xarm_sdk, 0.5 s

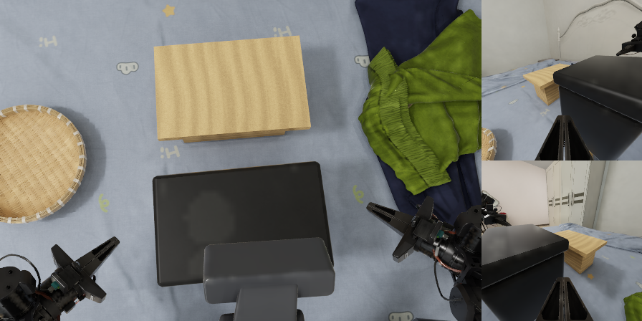R 242 -235 83, 58 70 -41, 77 -63 2, 0. L 220 238 77, 63 -65 -43, -73 -68 -5, 0. Camera 180 11 835, 22 -2 -97, -8 -100 0
right.set_servo_cartesian([242.1, -234.8, 82.8, 177.5, -65.9, 53.0])
right.set_gripper_position(0)
left.set_servo_cartesian([219.8, 237.6, 76.5, -173.5, -64.0, -53.0])
left.set_gripper_position(0)

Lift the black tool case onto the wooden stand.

right.set_servo_cartesian([245.4, -219.4, 53.7, 181.9, -69.7, 61.4])
left.set_servo_cartesian([234.1, 225.1, 53.3, -179.8, -67.0, -59.8])
